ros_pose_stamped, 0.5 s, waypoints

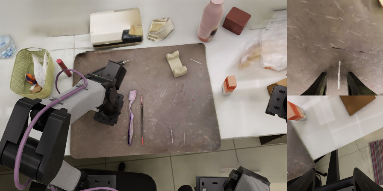R 199 -318 214, 23 -8 -97, -34 -94 0, 46. L 234 143 17, -1 0 -100, 96 -29 -1, 25. Camera -3 -5 861, 34 5 -94, 2 -100 -5
right_pose: {position: {x: 0.1986, y: -0.3183, z: 0.2138}, orientation: {x: 0.978, y: -0.173, z: 0.119, w: 0.020}}
right_gripper: {position: 0.0457}
left_pose: {position: {x: 0.2340, y: 0.1434, z: 0.0172}, orientation: {x: -0.802, y: -0.597, z: 0.003, w: 0.005}}
left_gripper: {position: 0.0248}

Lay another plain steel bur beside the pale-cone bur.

right_pose: {position: {x: 0.1986, y: -0.3181, z: 0.2137}, orientation: {x: 0.978, y: -0.173, z: 0.119, w: 0.019}}
left_pose: {position: {x: 0.2330, y: 0.1434, z: 0.0214}, orientation: {x: -0.802, y: -0.597, z: 0.003, w: 0.005}}
left_gripper: {position: 0.0007}
